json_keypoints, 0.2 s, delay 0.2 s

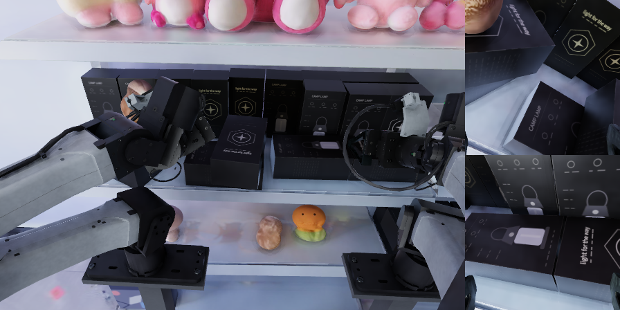R 227 -206 137, 84 33 -42, 28 -94 -18, 97. L 204 202 155, 88 10 -46, 31 -85 42, 98. Camera -315 60 499, 80 4 -59, 6 -100 0
{"right": {"points": [126.0, -245.4, 187.5, 211.1, -150.5, 147.5, 243.5, -261.1, 126.0]}, "left": {"points": [97.7, 189.9, 210.4, 222.0, 151.5, 179.6, 185.1, 252.1, 130.6]}}

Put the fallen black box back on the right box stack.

{"right": {"points": [123.6, -242.1, 203.4, 208.7, -145.2, 168.1, 246.1, -256.1, 151.5]}, "left": {"points": [94.1, 164.0, 218.6, 220.0, 126.3, 193.8, 188.3, 232.5, 152.9]}}
